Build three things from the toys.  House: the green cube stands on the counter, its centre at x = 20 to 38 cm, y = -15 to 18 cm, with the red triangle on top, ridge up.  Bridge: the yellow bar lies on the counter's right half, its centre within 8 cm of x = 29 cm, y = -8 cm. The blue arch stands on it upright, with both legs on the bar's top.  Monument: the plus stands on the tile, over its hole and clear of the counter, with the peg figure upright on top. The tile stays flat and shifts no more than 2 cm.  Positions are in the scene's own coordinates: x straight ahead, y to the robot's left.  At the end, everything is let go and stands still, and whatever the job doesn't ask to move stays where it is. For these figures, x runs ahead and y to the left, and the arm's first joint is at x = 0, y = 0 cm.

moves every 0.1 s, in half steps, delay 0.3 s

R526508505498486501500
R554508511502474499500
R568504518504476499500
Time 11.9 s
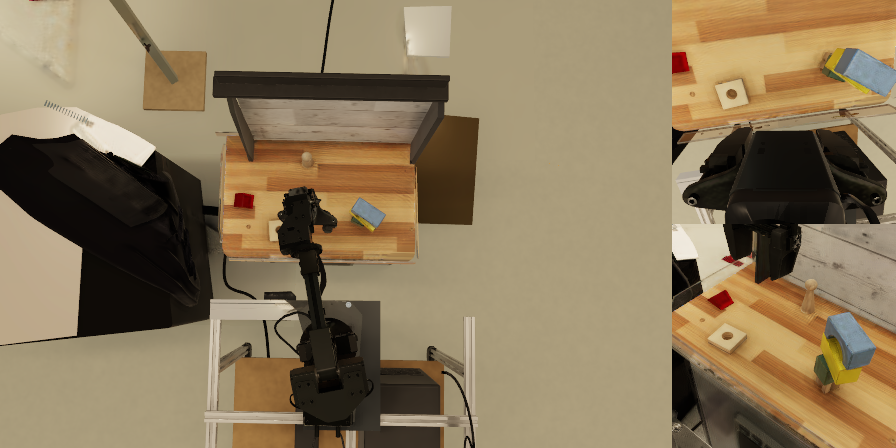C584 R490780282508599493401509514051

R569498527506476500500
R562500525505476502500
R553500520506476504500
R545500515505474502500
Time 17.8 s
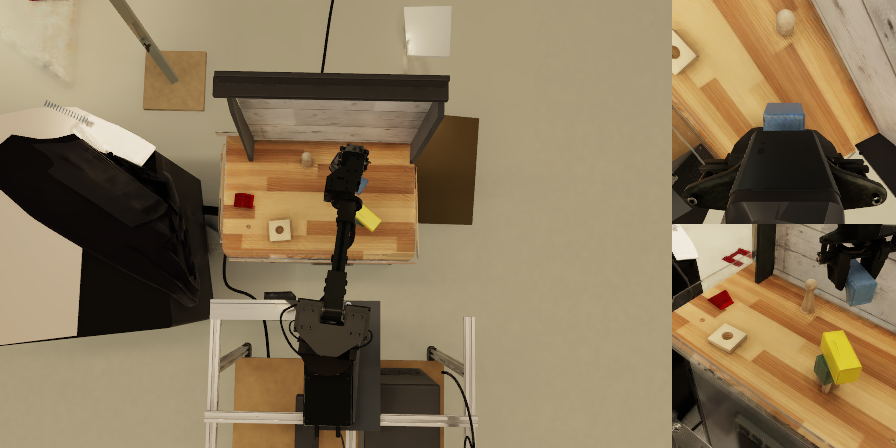C584 R506793306500600500444500417029

R493538498
R497542497
R495550504
R494542502
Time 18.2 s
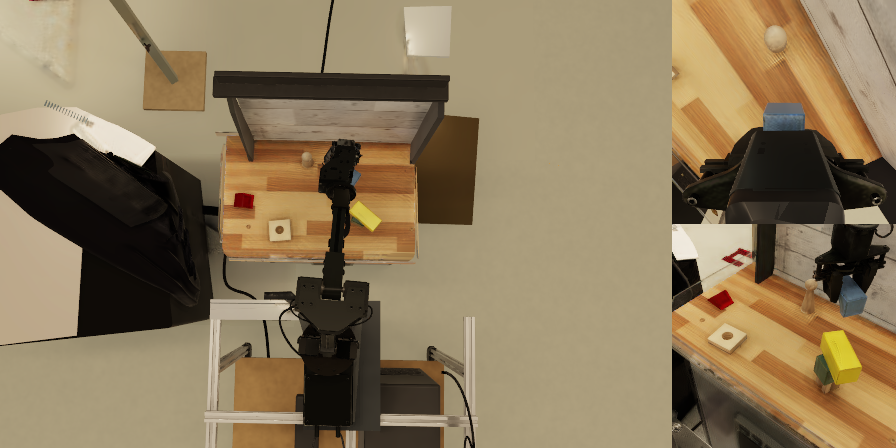C584 R505802308500600499444499417029

R494538500
R494530502
R494526502
R494520502
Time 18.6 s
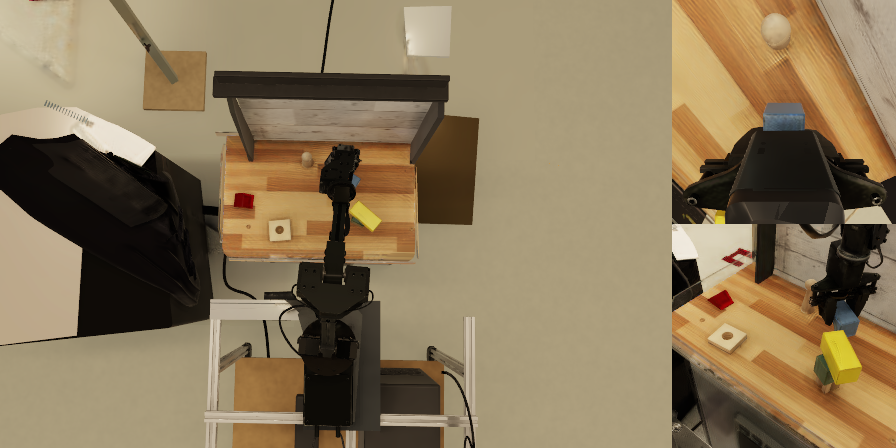C584 R505811308500600501444501417029

R495516504
R495512504
R494510502
R494510502
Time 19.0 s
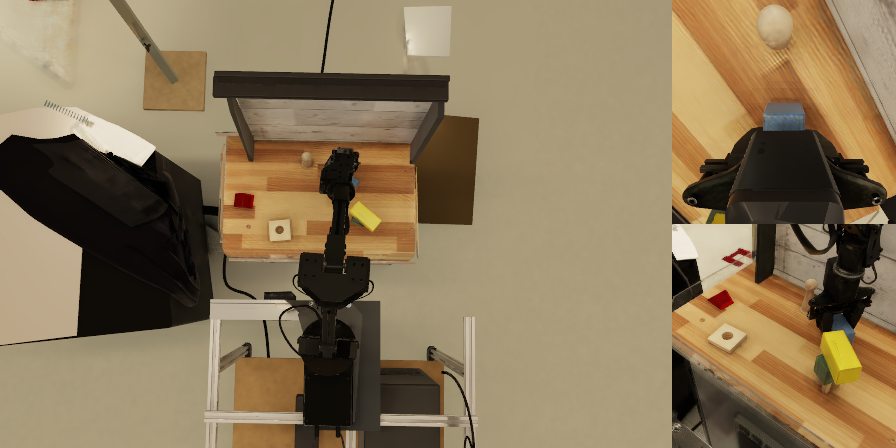C584 R505817308500600501444501417029

R495504504
R495502504
R495502504
R495500504503500501518
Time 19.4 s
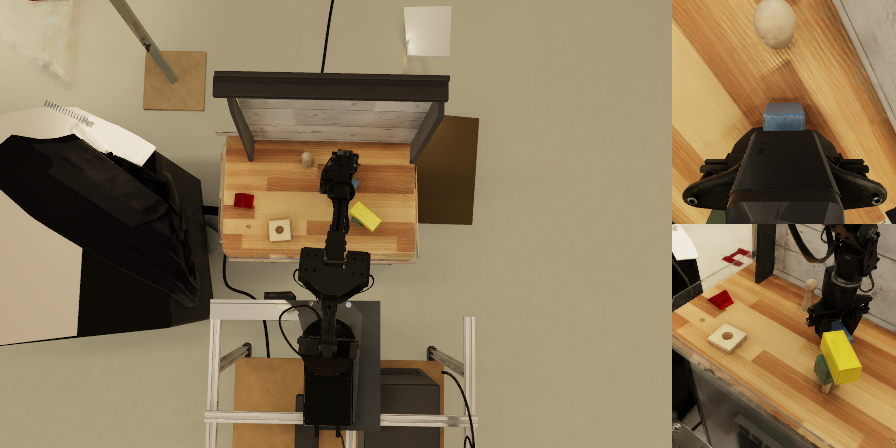C584 R505819308500600500444500417029

R495498504503500501518
R494498502502500499513
R495496504
R495496504
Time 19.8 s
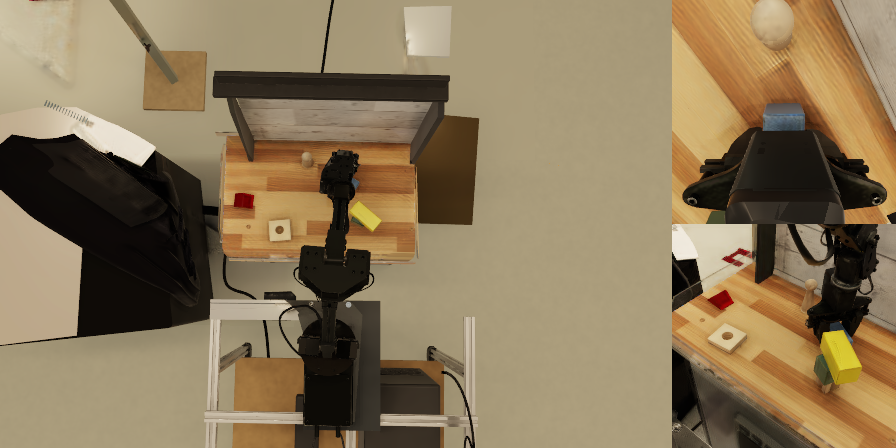C584 R505820308500600501444500417044

R495496504
R497496503
R499496503
R501496502
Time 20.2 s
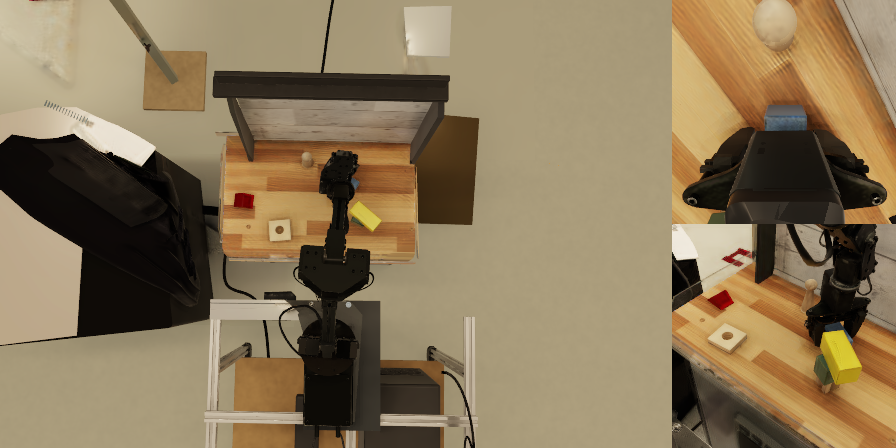C584 R504820308500600501444501417046

hold
R504472505
R507444508504500499500
R510430503502502499500
R510424503504504499500
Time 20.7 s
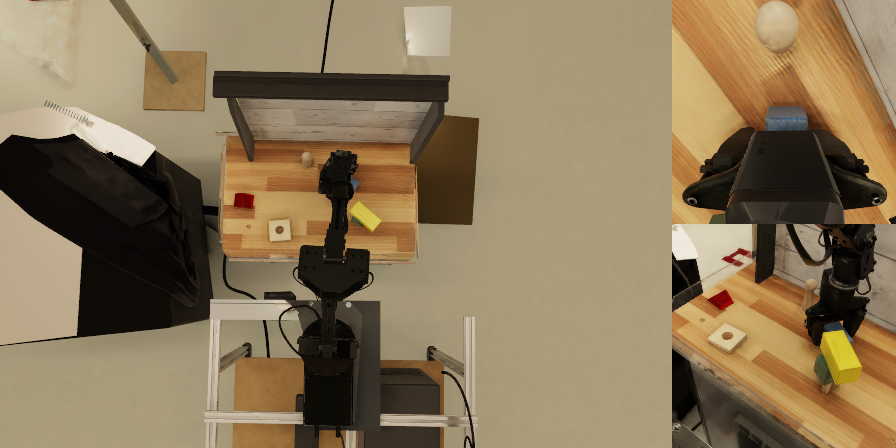C584 R504820308500600500444500417046

R513420489502508499500
R516414476500508500500
R524430463500506500500
R527454448500504500500
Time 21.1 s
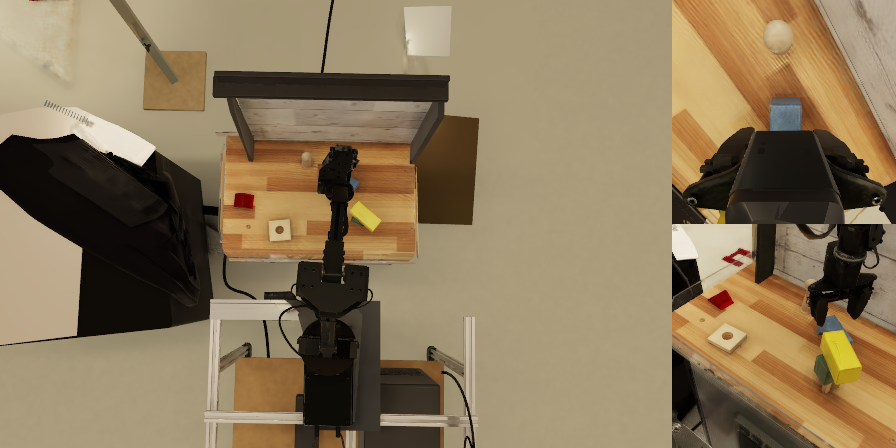C584 R504806307500600501443500418046

R526474447498506501500
R526484451498508501500
R527494453
R525498456500504500500
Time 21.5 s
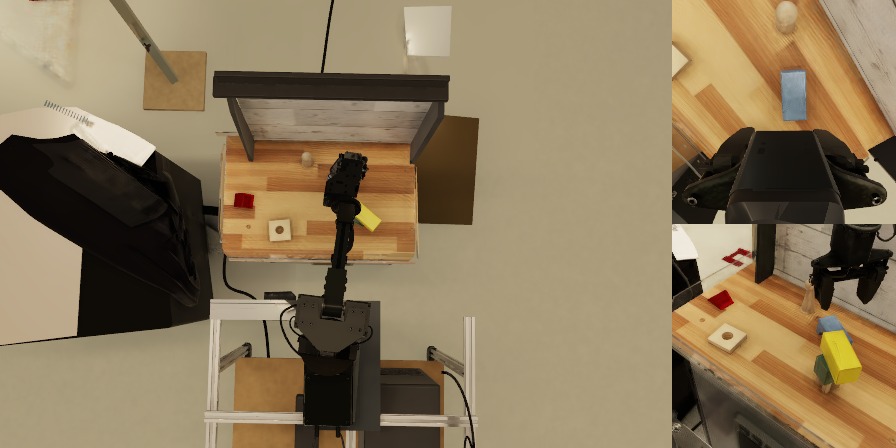C584 R508796300500600502439501421046

R523500461
R517500472
R513506484
R507514491
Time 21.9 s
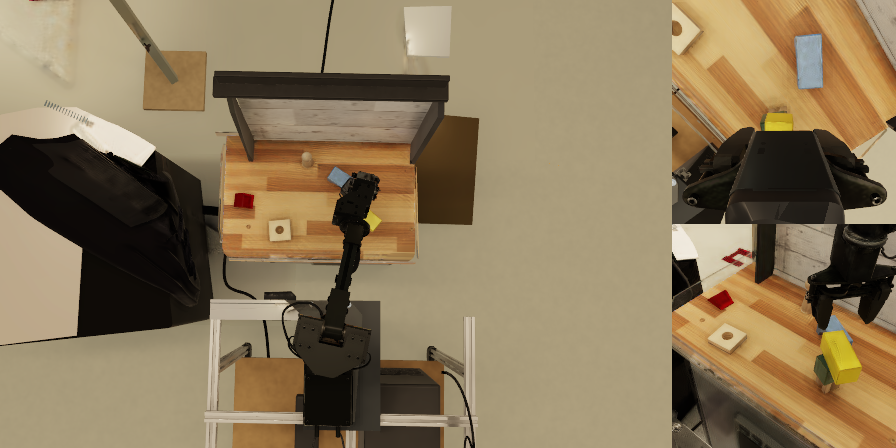C584 R513795291499600500437500423046

R505516491
R506514493
R506514493
R504514494
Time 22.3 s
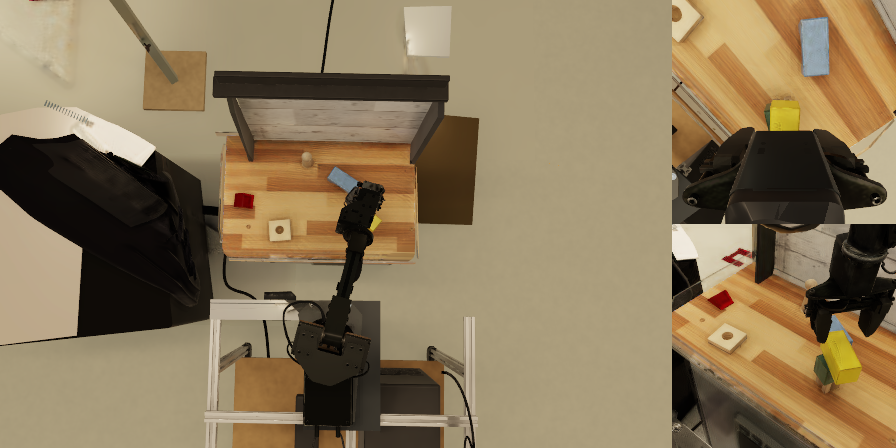C584 R514797289500600501437501423046

R504512494499502503500
R503506497
R505504496
R503504497
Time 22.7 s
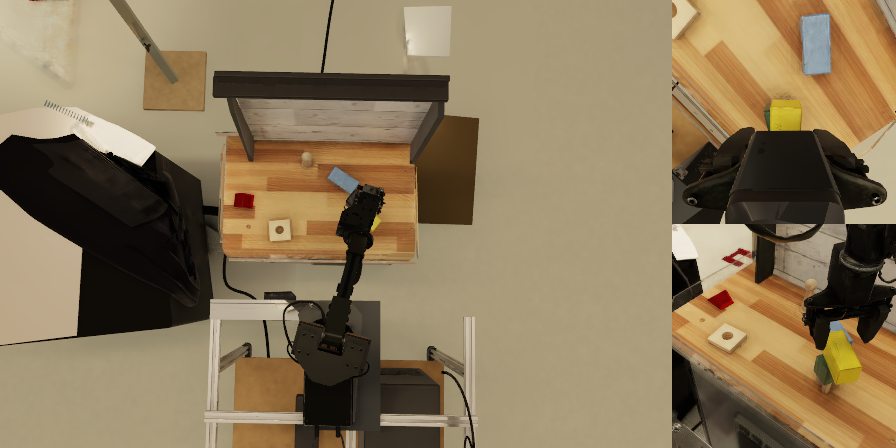C584 R514799288500600502437502423046

R504502499
hold
hold
hold
hold
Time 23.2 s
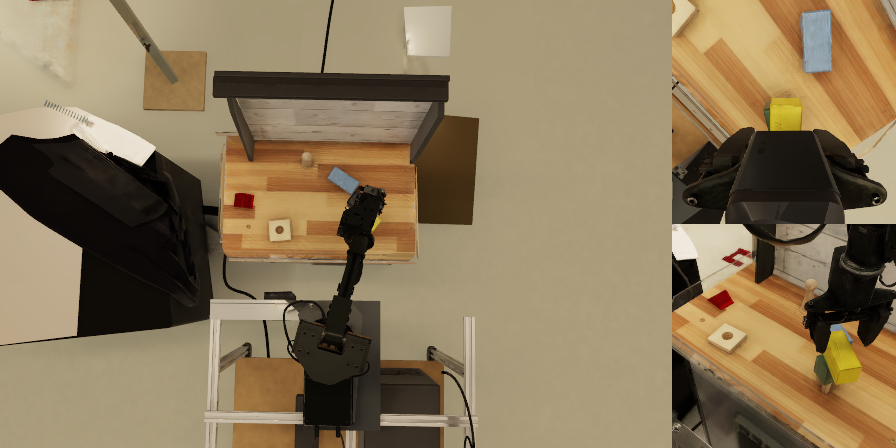C584 R515799288500600502436501423046

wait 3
R498512501
R496522501
R496524501
R494520500498502501500
R494518500
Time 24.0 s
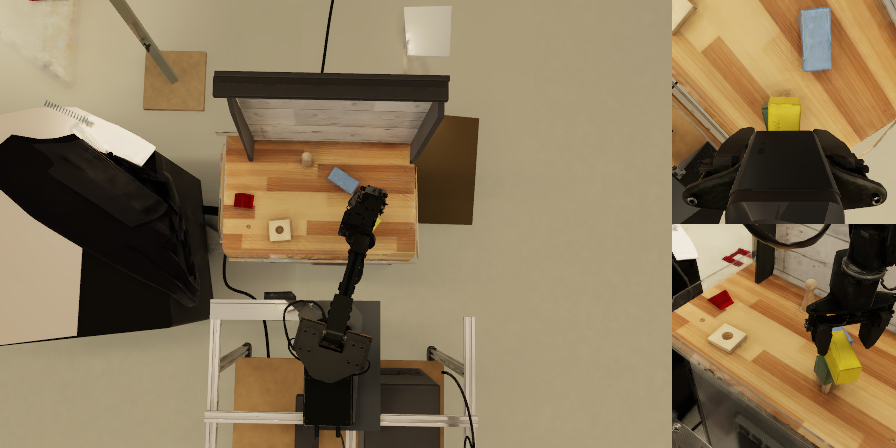C584 R515801288500600502436501423046

R496516501
R496516501
R496516500
R496512500
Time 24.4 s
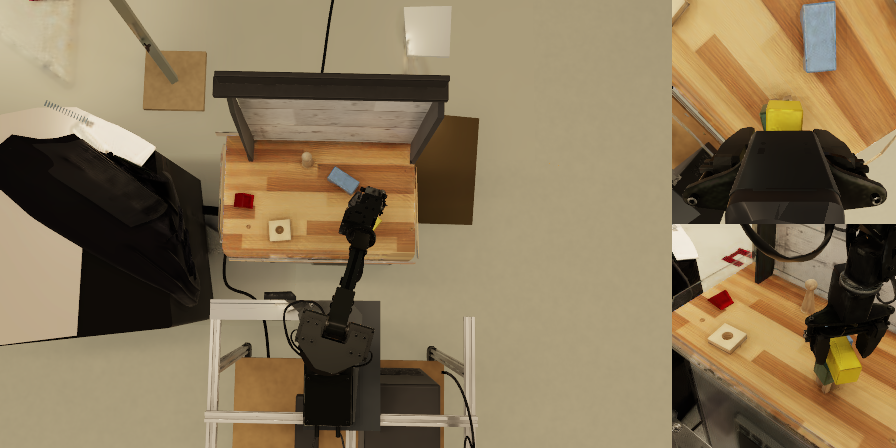C584 R515805288500600501436501423046

R496504500500502500472
R494502502500502500472
R494500502500500500483
R496500501500500500491
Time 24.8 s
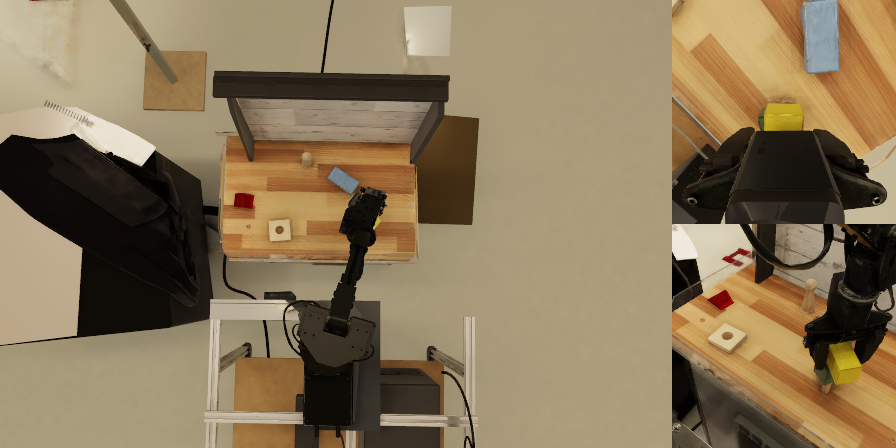C584 R515807288500600501436500424035

R496502501500500500491
R496502500500500500491
hold
hold
hold
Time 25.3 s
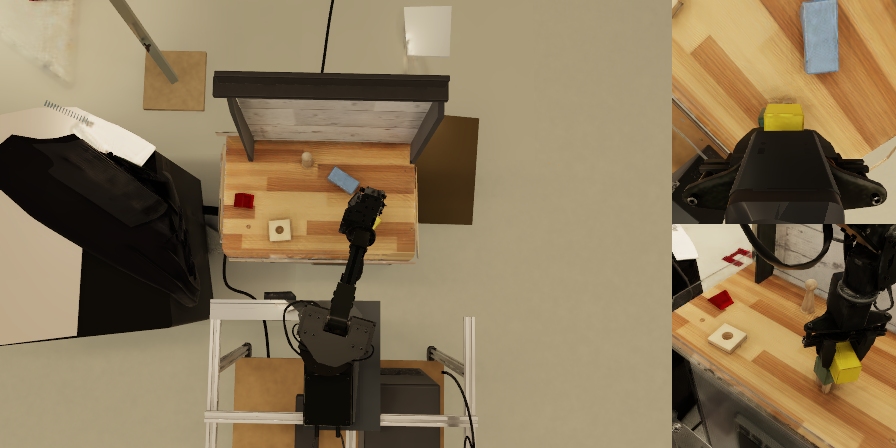C584 R515807288500600501435500424027

hold
R505478502501500497490
R510454504
R518458519
R527470536503498497490
R534494549
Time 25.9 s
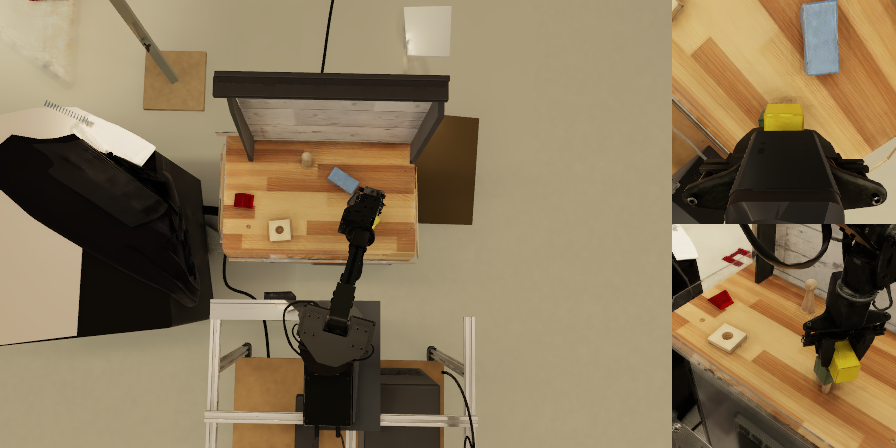C584 R514805288499600498435498424027

R536510559
R527510536
R523512532500498500490
R527516541
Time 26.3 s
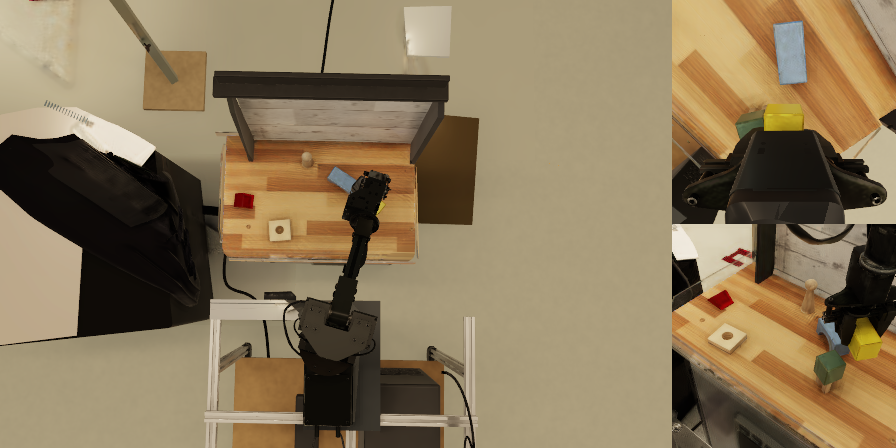C584 R518803299500600502435501424027

R531532546501498497490
R527542536
R520532522
R513528510
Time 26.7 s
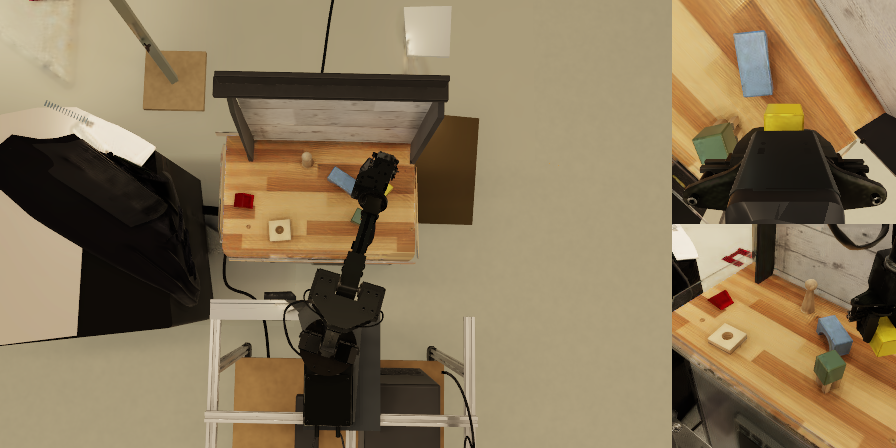C584 R521807306500600501436501423027

R510526504500500500490
R507526502
R508522499
R508516499
